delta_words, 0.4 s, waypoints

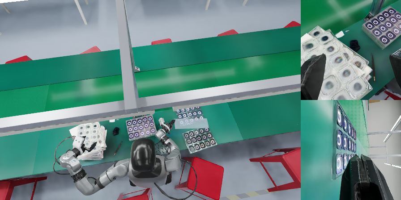R 161 1174 431, 68 20 71, 24 -97 5, 2. L -392 951 227, 37 57 73, 90 -3 -43, 80. Camera 1235, -2 88 47, 100 2 0

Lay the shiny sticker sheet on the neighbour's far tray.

R left 2 up 10 away 5 tipaway 1 tipright 2 close 2 L right 0
